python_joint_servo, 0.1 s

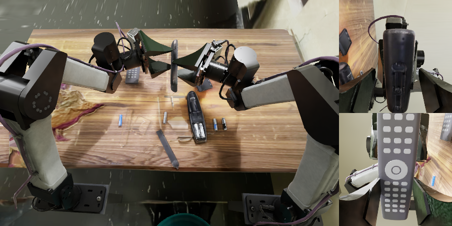R joints 23 119 54 66 -44 91, 385 7 151, 40 92 2, 1 1 -100, 48. L joints -15 122 60 60 53 -90, 424 39 148, 39 -92 -1, 3 0 100, 70. Camera 8 0 594, 44 5 -90, 6 -100 -2
right.servo_j([0.393, 2.083, 0.943, 1.156, -0.768, 1.580])
right.gripper.move(0.048)
left.servo_j([-0.257, 2.130, 1.053, 1.054, 0.917, -1.575])
left.gripper.move(0.070)

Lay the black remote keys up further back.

right.servo_j([0.278, 1.980, 0.965, 0.806, -0.863, 1.345])
right.gripper.move(0.004)
left.servo_j([-0.207, 1.971, 0.948, 0.821, 0.931, -1.407])
